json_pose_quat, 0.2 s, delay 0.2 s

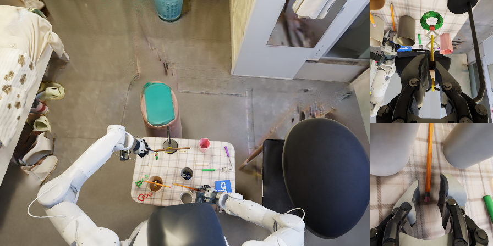R 313 -70 20, 32 78 -53, 92 -12 37, 25. L 455 198 246, 8 -50 -87, 99 15 0, 8. Camera 77 6 1433, 42 2 -91, 7 -100 2
{"right": {"position": [0.313, -0.070, 0.020], "rotation": [0.172, -0.597, -0.641, -0.451], "gripper": 0.025}, "left": {"position": [0.455, 0.198, 0.246], "rotation": [0.197, 0.628, 0.734, -0.169], "gripper": 0.008}}

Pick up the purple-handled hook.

{"right": {"position": [0.310, -0.094, 0.041], "rotation": [0.173, -0.607, -0.633, -0.448], "gripper": 0.026}, "left": {"gripper": 0.000}}
